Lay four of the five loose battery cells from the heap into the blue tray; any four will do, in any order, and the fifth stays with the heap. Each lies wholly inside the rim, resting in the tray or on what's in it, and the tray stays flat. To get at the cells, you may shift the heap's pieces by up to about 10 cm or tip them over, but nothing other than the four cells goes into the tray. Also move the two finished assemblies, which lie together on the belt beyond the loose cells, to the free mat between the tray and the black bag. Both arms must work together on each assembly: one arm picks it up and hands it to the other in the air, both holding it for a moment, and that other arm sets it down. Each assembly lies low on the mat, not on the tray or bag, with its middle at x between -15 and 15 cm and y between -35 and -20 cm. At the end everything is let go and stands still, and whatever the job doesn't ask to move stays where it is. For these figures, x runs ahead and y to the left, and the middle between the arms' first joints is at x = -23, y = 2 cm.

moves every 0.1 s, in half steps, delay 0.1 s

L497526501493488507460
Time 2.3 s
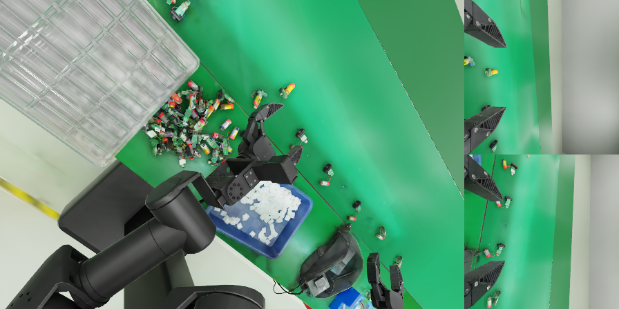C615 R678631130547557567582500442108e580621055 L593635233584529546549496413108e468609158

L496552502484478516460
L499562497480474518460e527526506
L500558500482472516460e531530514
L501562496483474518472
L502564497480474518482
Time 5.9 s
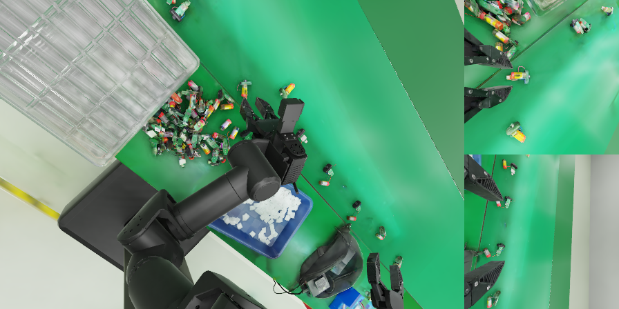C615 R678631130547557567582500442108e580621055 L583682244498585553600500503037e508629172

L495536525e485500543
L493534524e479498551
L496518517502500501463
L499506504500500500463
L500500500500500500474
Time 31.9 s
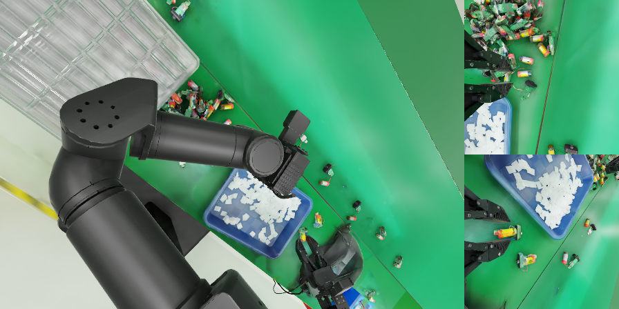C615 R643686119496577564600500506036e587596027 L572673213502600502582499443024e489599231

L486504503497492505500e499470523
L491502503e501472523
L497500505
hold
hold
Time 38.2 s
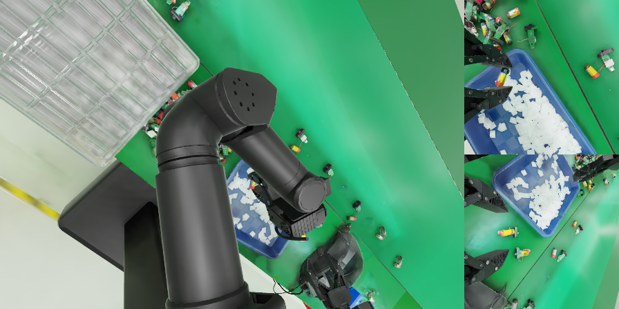C615 R643668114496577564600500506075e581587022 L584675181501600501533500405039e526594241

L497526479e521498497
L500534493e522490503
L503532499502498501490
L501528498
L499518497
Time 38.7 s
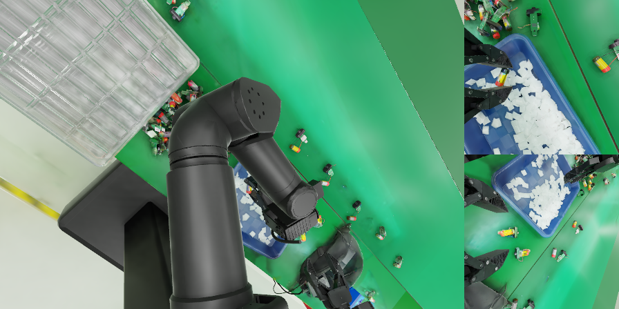C615 R643668114496577564600500506075e581587022 L585682178500600500535500406039e530596239

L498516496e514490505
L499514497e517486504
L502514504
L501516503
L502516501
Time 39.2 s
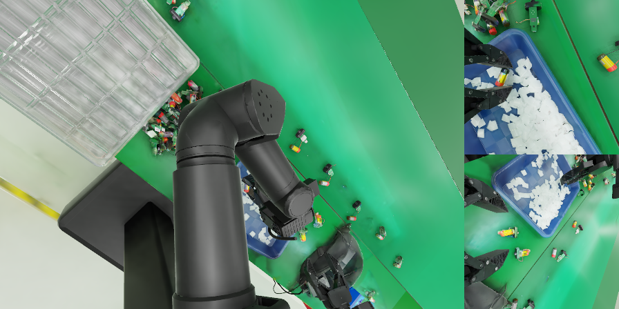C615 R643668114496577564600500506075e581587022 L584686178500600500535500406039e532595239

L498512499
L499508497500500500514e512490503
L499504497500500500512e514486505
L502500501501500498511
hold
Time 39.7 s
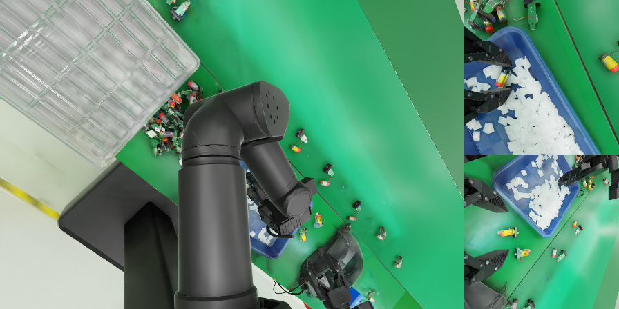C615 R643668114496577564600500506075e581587022 L584688178500600500536500407049e534594239

hold
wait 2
L500474500
L500448500
L503434509501498498477
L500434517501496498477
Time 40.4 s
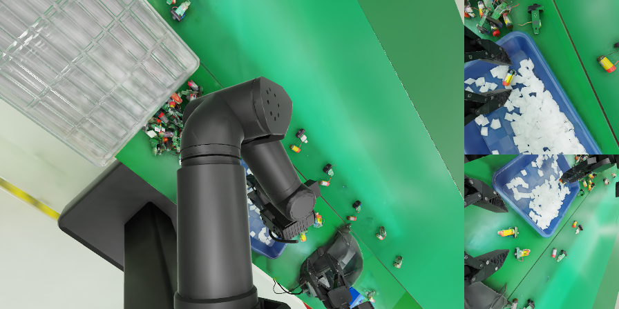C615 R643668114496577564600500506075e581587022 L583680178499600500536501407045e531591241

L491454538499490497482e474456528
L486472553499484497493e458454530
L477490566502482501500
L476496564500482500500
L475500565500482500500
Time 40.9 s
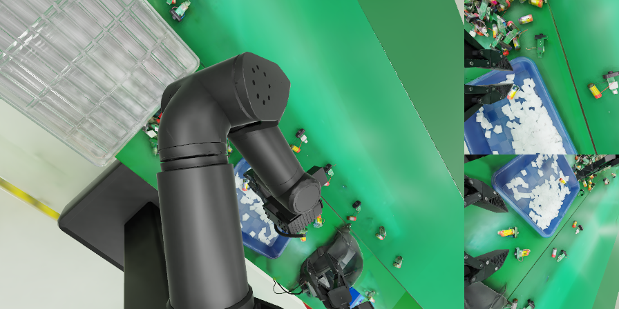C615 R643668114496577564600500506075e581587022 L579673190500600500548500412027e522582247

L476498564500482500500
L478498565501482498500
L478498565501482498500
L476498564500482500500
L478498565502482501500
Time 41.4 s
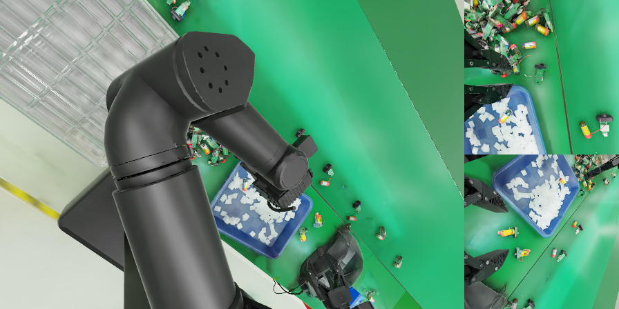C615 R643668114496577564600500506075e581587022 L572674206500600499561499421027e508576248

L488498543503490499500
L491498535501490498500
L490498537501490498500
L488498543500488500500
L494498527500494500500
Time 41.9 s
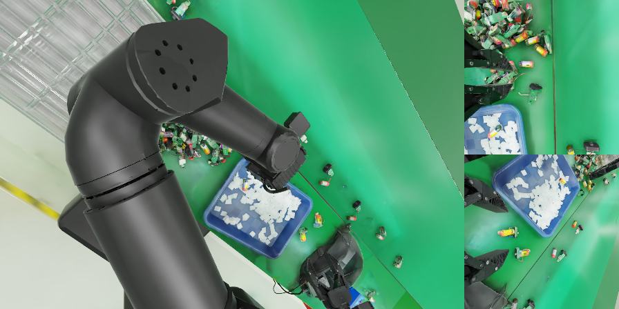C615 R643668114496577564600500506075e581587022 L568674216500600500569500428027e500572248

L496498524501494498500
L495498521
L494498523501494498500
L496498519
L498498518502496501500
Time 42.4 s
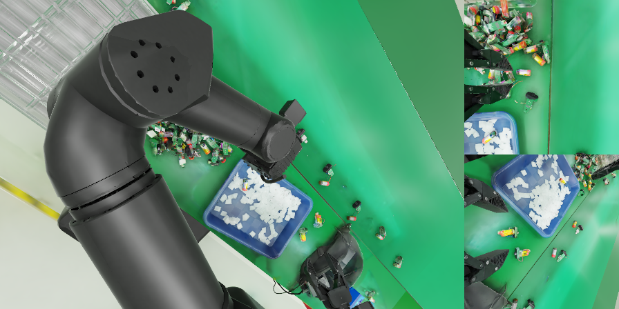C615 R643668114496577564600500506075e581587022 L566674220500600500572499430027e496571248

L498498518502496501500
L499498516500496500500
L498498513
L502498508
L502498504
